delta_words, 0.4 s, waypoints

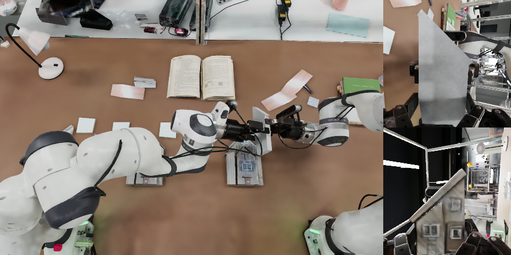R 250 887 373, -93 -37 -1, -37 93 2, 72. L 252 890 334, 93 37 -1, 37 -93 2, 78. Camera 1129, -1 93 38, 100 1 0

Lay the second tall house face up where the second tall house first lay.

R right 13 down 7 near 2 tipnear 1 ccw 1 close 40 L left 12 up 3 away 1 tipaway 1 tipleft 1 open 9
